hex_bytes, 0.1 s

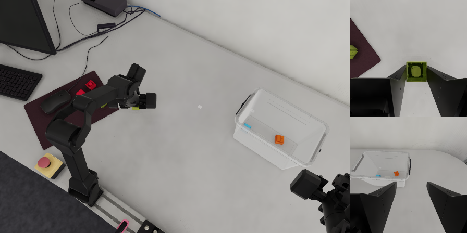R 389 606 107, 42 63 65, 84 0 -55, 53. L -166 873 485, 0 96 27, 100 0 -2, 27. Camera 935, 0 90 44, 100 0 0

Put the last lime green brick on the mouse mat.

80080080080080080061186465781288C832617D7F
